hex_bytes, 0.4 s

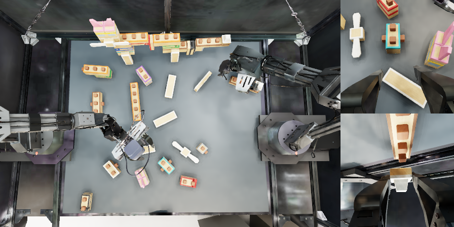R 360 786 205, 59 77 -24, 39 -2 92, 30. L -73 784 -54, 59 63 -51, -66 1 -75, 48. Camera 850, 2 99 11, 100 -2 0

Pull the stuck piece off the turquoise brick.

80E81E83B7E77F07C9FFF800800800800800800181
